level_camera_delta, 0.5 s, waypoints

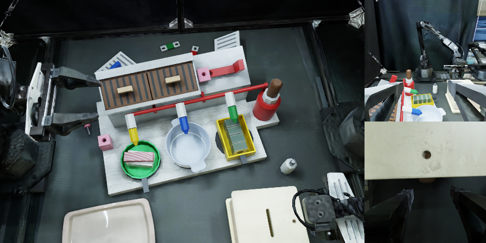R 275 720 91, -40 92 -2, -8 -1 100, 47. L -175 497 279, 100 -3 4, 4 -1 -100, 63. Camera 805, -2 91 42, 100 2 0

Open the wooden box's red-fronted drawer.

R483529495499500501499 L500500500500500500500
